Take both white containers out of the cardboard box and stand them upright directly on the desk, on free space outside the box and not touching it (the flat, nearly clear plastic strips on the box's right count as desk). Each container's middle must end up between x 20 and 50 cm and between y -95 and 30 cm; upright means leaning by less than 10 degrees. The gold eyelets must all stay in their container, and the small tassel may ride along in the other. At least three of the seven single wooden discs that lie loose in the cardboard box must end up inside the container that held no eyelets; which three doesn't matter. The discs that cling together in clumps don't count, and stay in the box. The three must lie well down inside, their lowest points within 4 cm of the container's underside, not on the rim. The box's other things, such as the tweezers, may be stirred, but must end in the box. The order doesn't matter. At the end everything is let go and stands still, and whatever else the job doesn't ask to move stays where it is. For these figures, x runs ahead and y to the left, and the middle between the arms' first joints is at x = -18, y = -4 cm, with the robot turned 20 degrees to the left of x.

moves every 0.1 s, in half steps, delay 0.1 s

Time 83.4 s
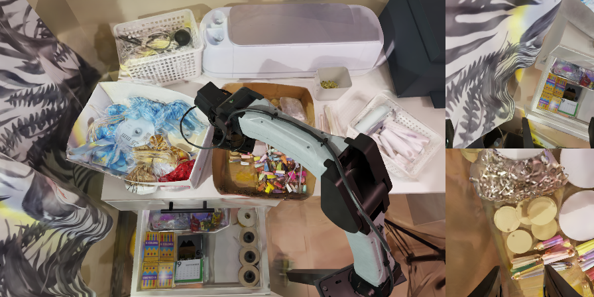C567 R504686331504598517597500476032 L399621251482588544593500538098

R493520504504504499500
R495520503504504499500
R496522501
R496516501
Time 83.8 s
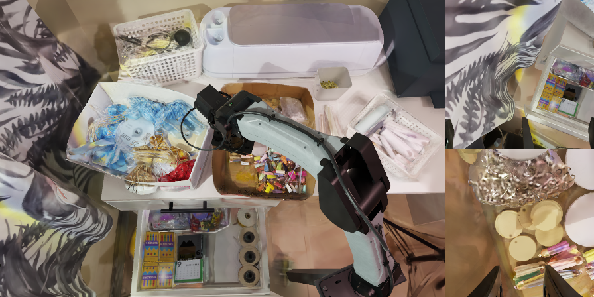C567 R504688331504598518597501475032 L399621251482588544593500538098

R495510503
R496506501
R498504499
R498504499
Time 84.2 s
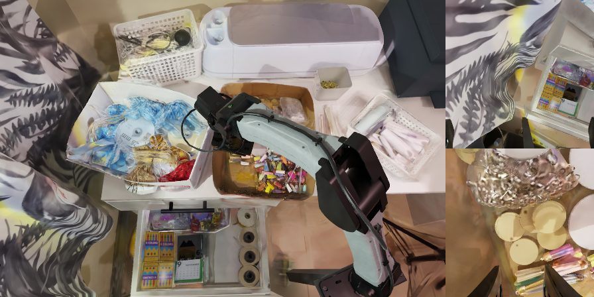C567 R504690332504598518597501474032 L399621251482588544593500538098

R498504499
R498504499
hold
hold
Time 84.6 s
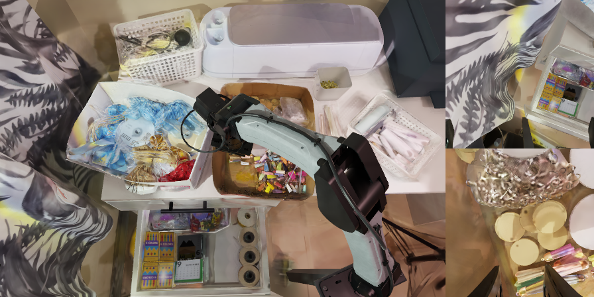C567 R504690332504598519597501474032 L399621251482588544593500538098

hold
hold
hold
R502512501
R504522501
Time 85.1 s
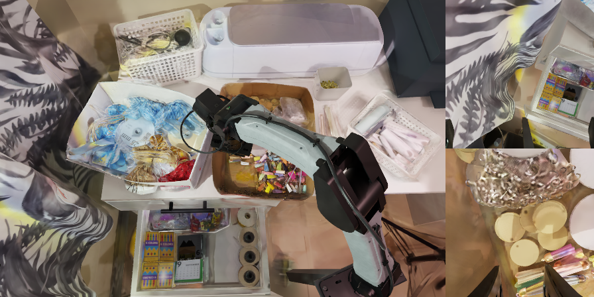C567 R504690332505598519597500474032 L399621251482588544593500538098

R504524499
R504524501
R501518504
R500518506
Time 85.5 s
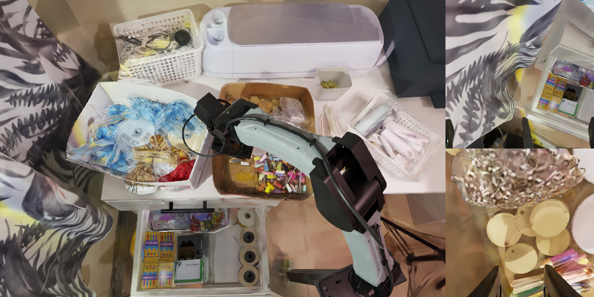C567 R504694331505598519597500474032 L399621251482588544593500538098

R500516506
R501516504
R501518504
R503514505
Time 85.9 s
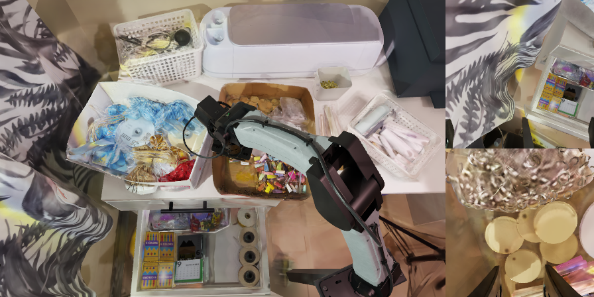C567 R504697331505598519597500474032 L399621251482588544593500538098

R503510503
R503506503
R504506501
R504506501
R504506501
R504506501
R504506501
R504506501
R504506501501500498495
R504506501501500498495
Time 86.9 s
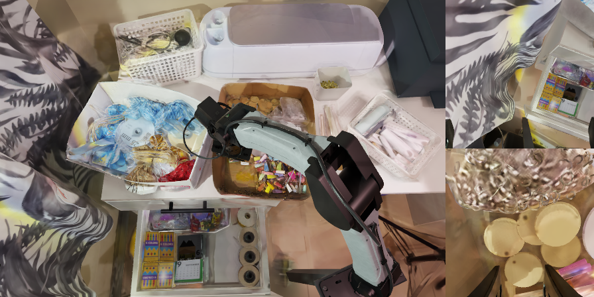C567 R504697331505598519597500474031 L399621251482588544593500538098

R506506502501500498494
R506506500499500498494
R506506500499500498494
R507506498498500499494
